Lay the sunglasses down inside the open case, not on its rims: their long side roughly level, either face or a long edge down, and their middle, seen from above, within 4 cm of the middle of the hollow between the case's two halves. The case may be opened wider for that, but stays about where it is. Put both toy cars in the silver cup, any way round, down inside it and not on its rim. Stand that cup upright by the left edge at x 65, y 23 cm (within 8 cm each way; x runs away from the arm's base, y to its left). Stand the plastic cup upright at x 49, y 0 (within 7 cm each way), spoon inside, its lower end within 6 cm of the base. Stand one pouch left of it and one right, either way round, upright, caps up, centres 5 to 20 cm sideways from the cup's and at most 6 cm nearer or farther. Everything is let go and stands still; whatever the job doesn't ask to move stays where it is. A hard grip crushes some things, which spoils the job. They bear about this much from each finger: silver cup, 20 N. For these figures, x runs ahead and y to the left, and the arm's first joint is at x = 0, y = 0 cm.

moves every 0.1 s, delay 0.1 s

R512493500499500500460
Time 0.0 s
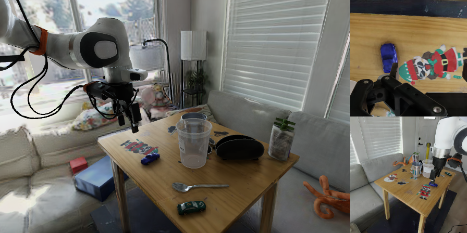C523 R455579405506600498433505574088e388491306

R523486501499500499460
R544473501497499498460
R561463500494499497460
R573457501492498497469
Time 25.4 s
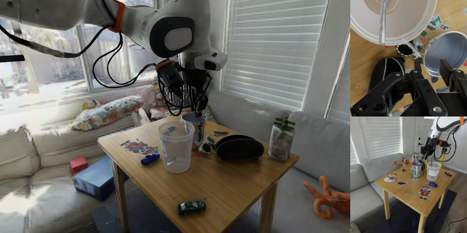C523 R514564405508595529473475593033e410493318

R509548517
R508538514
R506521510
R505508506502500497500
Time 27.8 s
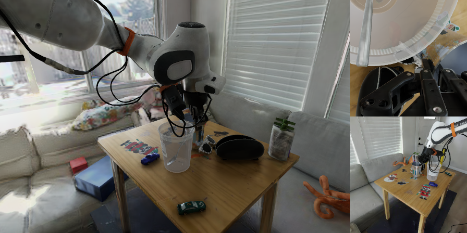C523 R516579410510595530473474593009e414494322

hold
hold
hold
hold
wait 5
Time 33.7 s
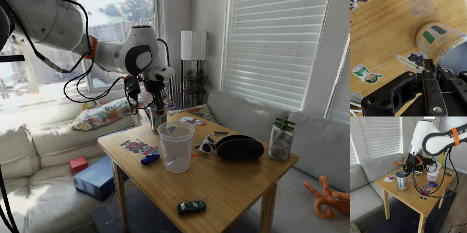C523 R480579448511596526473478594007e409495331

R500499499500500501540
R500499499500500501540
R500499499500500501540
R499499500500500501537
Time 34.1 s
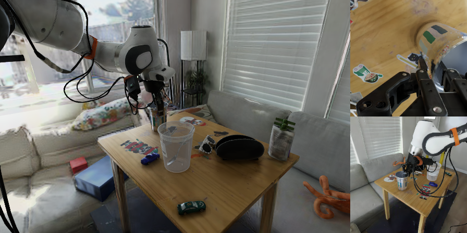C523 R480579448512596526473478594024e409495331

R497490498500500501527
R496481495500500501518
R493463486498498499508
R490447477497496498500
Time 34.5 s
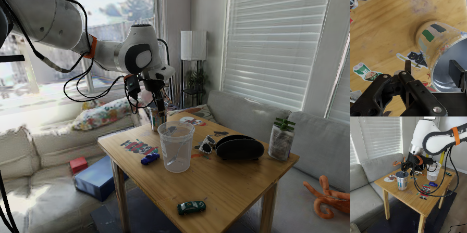C523 R480577447512596526473477594057e409495329

R483451455494492494500
R478461435492488490500
R473478419490484487500
R469492409489482485500
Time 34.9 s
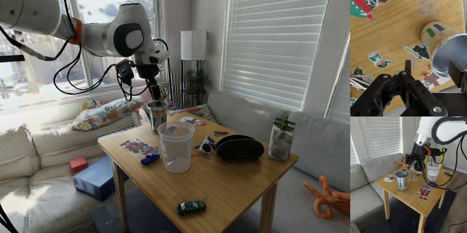C523 R477563438517596524466483592057e402492320

R467503405489481483500
R467509403490481482500
R468516406493482481500
R470521409496482481500
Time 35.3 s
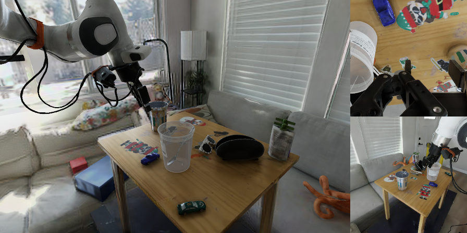C523 R469562413528594517450499586057e388491300

R474535420498484482500
R477546431499485484500
R488550455500488487500
R498549476500491491500
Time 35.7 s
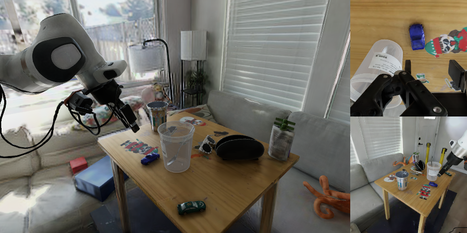C523 R461572392540590518439511579057e373498280

R503531490500494494500
R505515498500496497500
R505502501500497498500
R505497503500497498500
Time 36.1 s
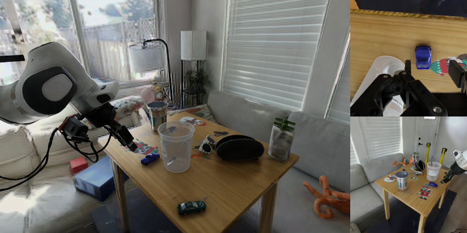C523 R460583387544588520437514576057e368501276

R505496503500497498500
R505496502500497498500
R504497502
R503498501
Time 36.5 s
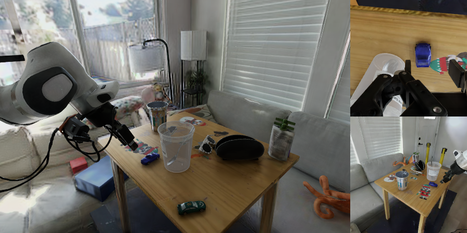C523 R461583387545587521435515575057e368501276

R502499501
hold
hold
hold
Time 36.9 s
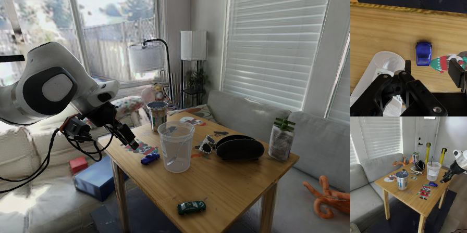C523 R461582387545587522435516574057e368501277

R508514504
R514528507
R520543509
R523553511
R519548511499502502500
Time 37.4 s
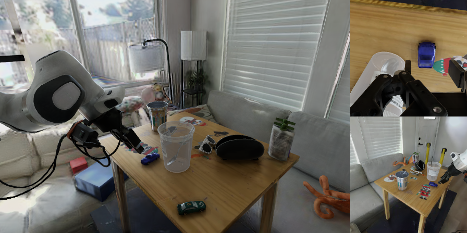C523 R465588389546586523434516573057e371498283

R514538510499502502500
R507523509500502502500
R503509508
R501501506
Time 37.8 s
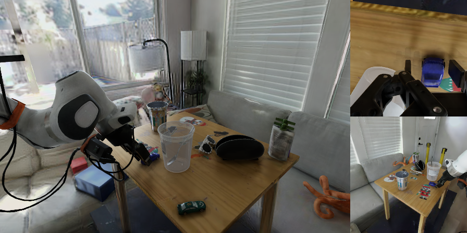C523 R470600390544587522433516573057e378493294

R499498505501503500500
R499498503501503499500
R498498503501503499500
R498499502
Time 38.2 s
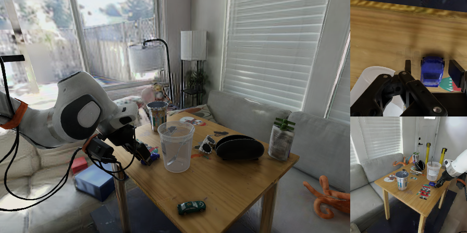C523 R470600391544587522434515573057e379493295

hold
hold
hold
hold
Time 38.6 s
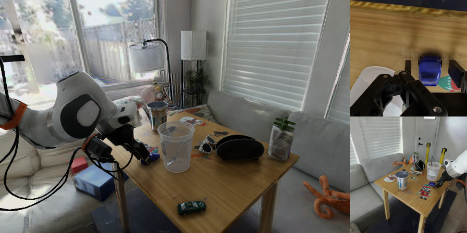C523 R470600392545587521435515574057e379493296

hold
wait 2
R500500499500500500460
R500500499500500500460
R500500499500500500460
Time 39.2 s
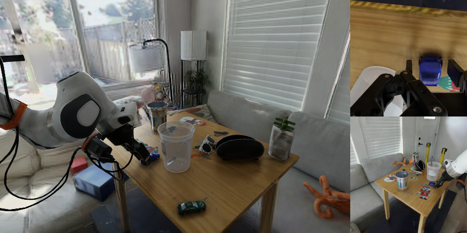C523 R470600392545587521435515574049e379493296

R500500499500500500460
R500500499500500500466
R499501499499500501467
R499501499499500501467
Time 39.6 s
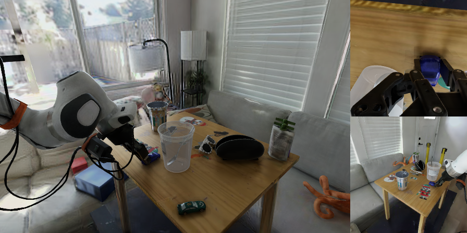C523 R470600392545587521435515574033e378493296

R499501499499500501467
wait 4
R497488498
R495476498
R496451506
R497430513
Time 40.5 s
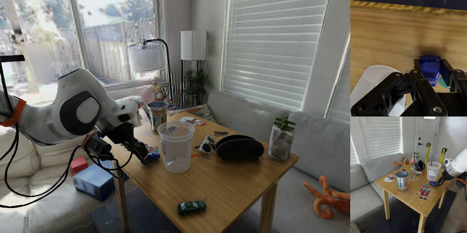C523 R470598391544588519436516575033e378493294

R499420531500502501490
R501420546499505503490
R503431556495518510490
R505444563492530518490
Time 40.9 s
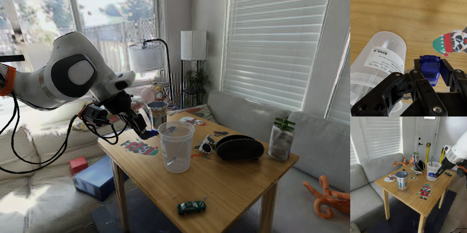C523 R470575398544588517439516578033e377494291

R507458567492539524490
R512469571493543527490
R516478571496545529490
R518481571499546530490
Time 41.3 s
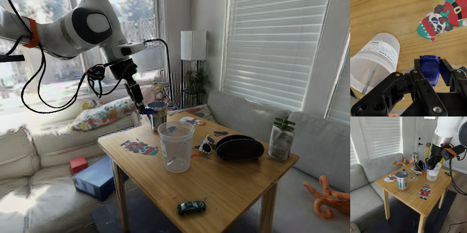C523 R468560411528596497468513594033e390491308

R517482572503547529490
R515482571506548529490
R513486571509548528490
R512490571512548527490
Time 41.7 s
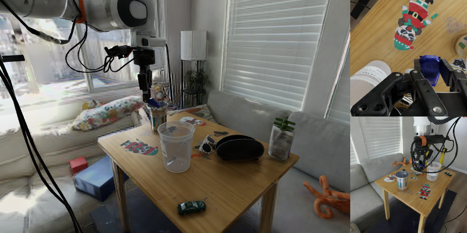C523 R470555428496600494512507599033e410495330

R513495575514548525490
R513498577516548523490
R512508567514541518490
R512516556513533513490
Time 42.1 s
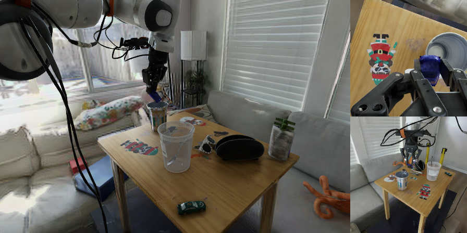C523 R472553447473595515554502584033e421502339

R509515536508522507490
R507510520505514504490
R505505510503509502490
R504501507503506501490
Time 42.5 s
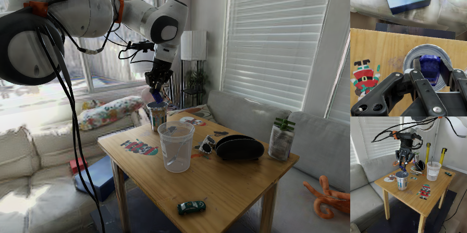C523 R474557457470592527569501572033e424504342

R504501506503505501490
R503502506502505501490
R503502503502504501490
R502502501
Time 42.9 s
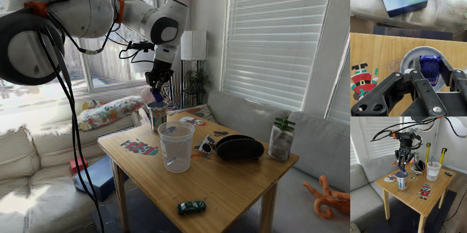C523 R474557459470591529571501570033e424504342

hold
hold
R499498498
R498498499
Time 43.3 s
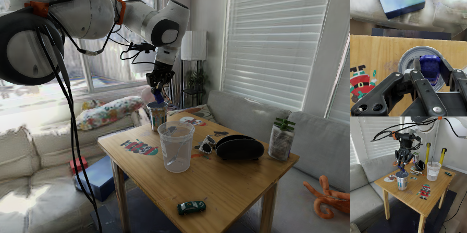C523 R475558459470590531573500569033e424504341

hold
hold
hold
hold
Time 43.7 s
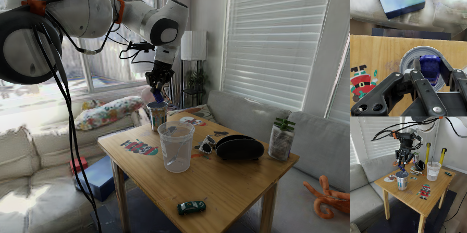C523 R475557459471590531573500569033e424503341

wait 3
R499512502
R498524503
R498537502
R497546502
R498546501
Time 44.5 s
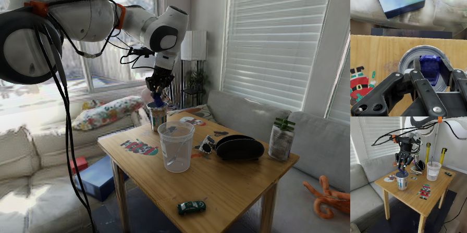C523 R475564459471591531574501567033e423503341

R498543500
R499533501
R499525501
R500515502
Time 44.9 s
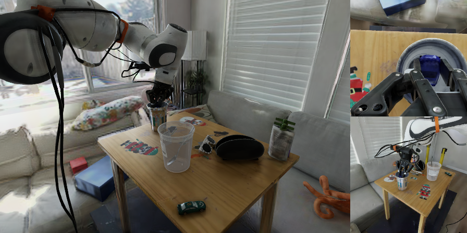C523 R474576459471591530574501567033e423503341

R500507503501497499490
R500503504501497499490
R500501504
R500501504
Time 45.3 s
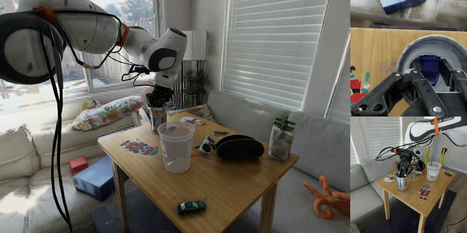C523 R474579458471591530574501567033e423503341

R500501504
R500501503
R501501503
R502501502
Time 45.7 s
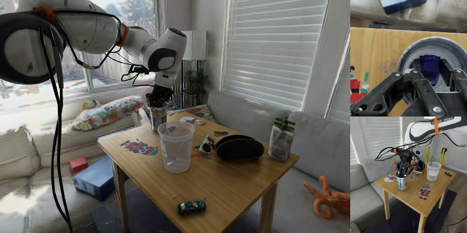C523 R474579459471591530573500569033e423503341

R502501502
R502500502
R502499502
R502499501
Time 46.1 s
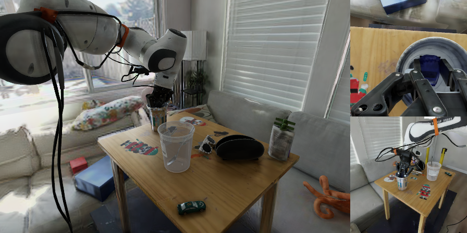C523 R474579459471591530572500569033e424504341

hold
hold
hold
hold
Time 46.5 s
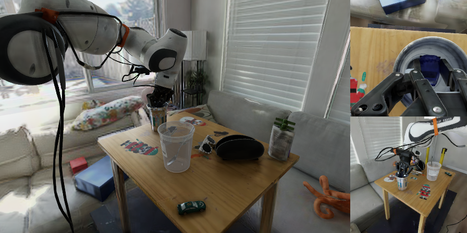C523 R474579460471591531572500569033e424504342

hold
R499499499500500500514
R499499499500500500507
R499499499500500500507
hold
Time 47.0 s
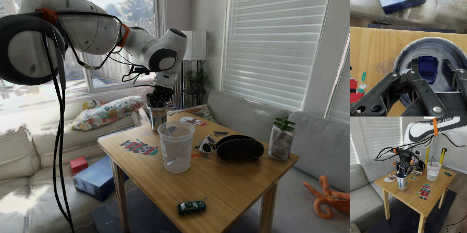C523 R474579460471591531572500569039e424504342

R501490497
R502480496
R508465483498491499500
R512453471496482498500
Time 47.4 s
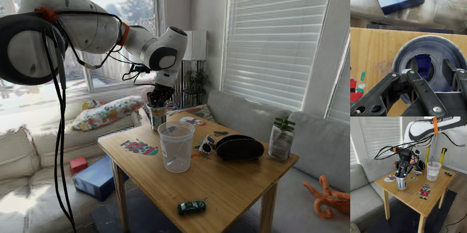C523 R475576460471591531572499570040e424504342

R521462451493467495500
R530476436492457491500
R536492434492450489500
R539503437493447489500
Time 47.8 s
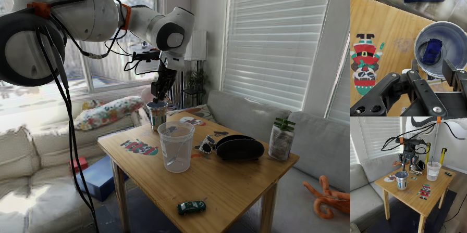C523 R479565446468593517546499589040e426504341

R542507446494445488500
R545507453496445488500
R551505462498445487500
R555504468499445487500
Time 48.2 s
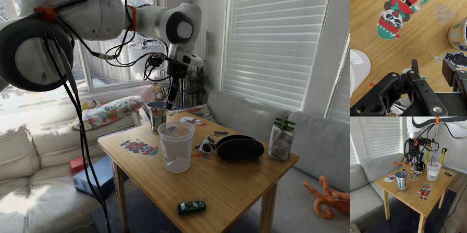C523 R491566430477597498491500600040e429506341

R561504476501445488500
R567505485503445488500
R577507493506445488500
R584509497507446489500
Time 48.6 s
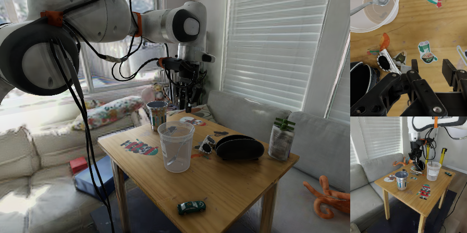C523 R507567423492599492439502580040e432508341

R570518499506458491500
R553526500504470494500
R532521501502483495500
R517512503501490496500
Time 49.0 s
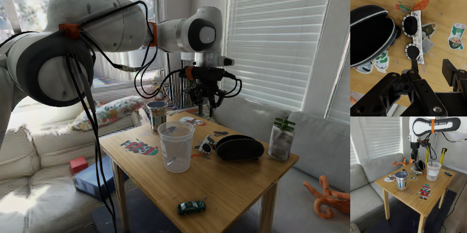C523 R526573422501600497413502549040e438512341

R509503502500495496500
R507498500500497497500
R507497498500498497500
R508497497500499497500
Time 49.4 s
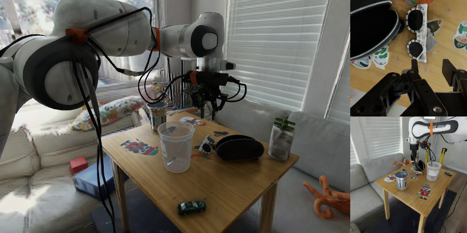C523 R527575423502600498411503545040e439513342

R507498497
R504499498
hold
hold
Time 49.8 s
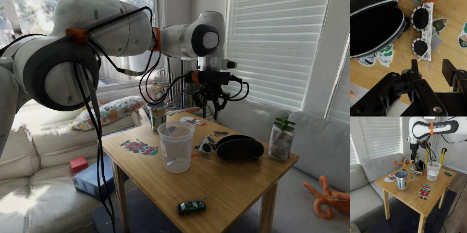C523 R529575422504600498410505544040e440513341

hold
hold
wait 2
R500515499499499500520
R500529499499499500520
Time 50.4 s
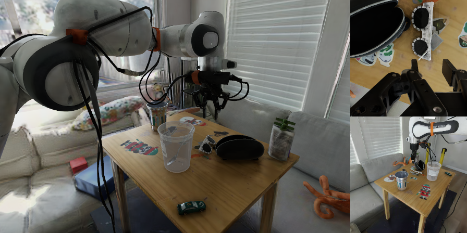C523 R529575422504600498410505544041e440513341

R500547498499498500517
R501558498500498500507
R502559496
R502557496
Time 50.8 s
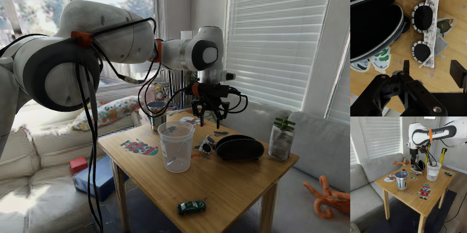C523 R530587423505600498410505542060e440513341

R502543496
R501531497
R501516498
R502507498
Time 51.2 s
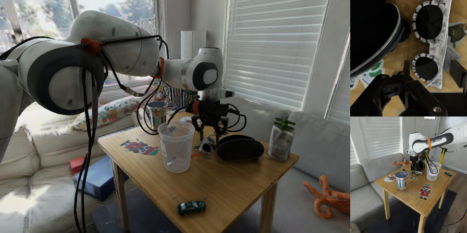C523 R530601422504600498409504542060e442515341

R502502498
R503500498
R502500498
R502500498
R502500499
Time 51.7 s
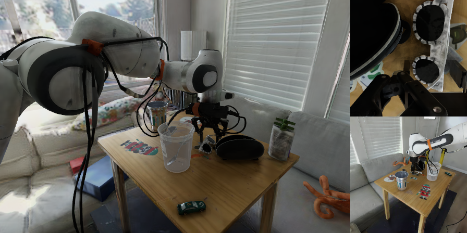C523 R530602422504600498409505542060e442515341

hold
hold
hold
hold
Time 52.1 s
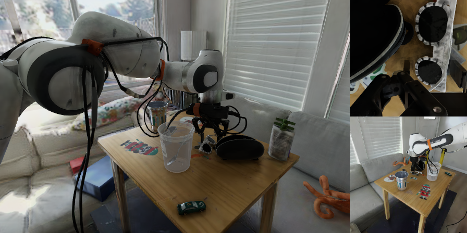C523 R530602421504600498409505542060e442515341

hold
hold
hold
hold
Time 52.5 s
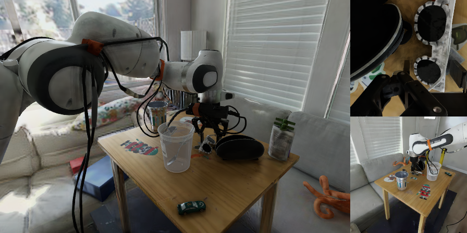C523 R530602422505600498409505542060e442515341

hold
R500499500500500500460
R500499500500500500460
R500499500500500500460
R500500500500500500460
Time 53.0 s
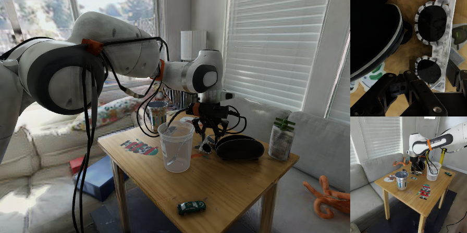C523 R530602422505600498409505542044e442515341

R500501500500500500460
R500501500500500500460
R499501500500500500460
hold
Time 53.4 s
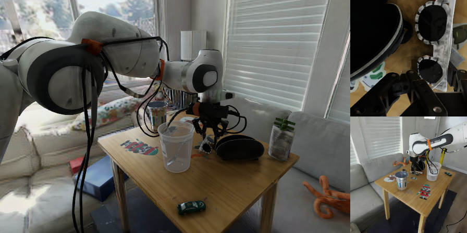C523 R530602422505600498409505542041e441514341

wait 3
R500490500500501500490
R500479500500502500490
R504457497502515499490
R507438493504528498490
R513430485506541497490
R517430480507549497490
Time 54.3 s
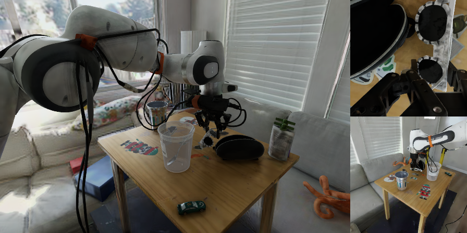C523 R534592421509600500417507555041e440513340

R523439475507553496490
R527448473506555495490
R536463468505555495490
R544475464504554495490
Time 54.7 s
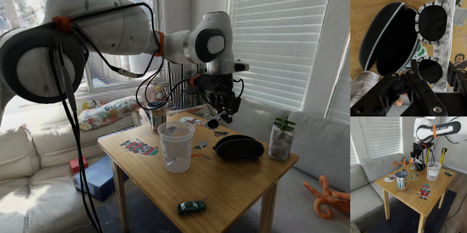C523 R543573414518598502456506589041e437510337

R539496468502543496490
R533514476500532497490
R520519489499520499490
R511514499498511500490
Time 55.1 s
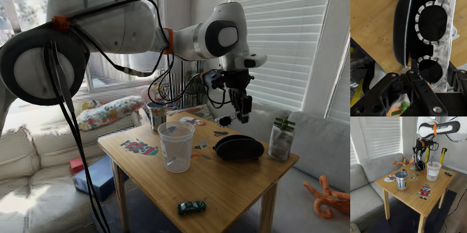C523 R554570403522598497495504600041e439511337

R506506504499506499490
R504500504499504499490
R503499503499503499490
R504499501
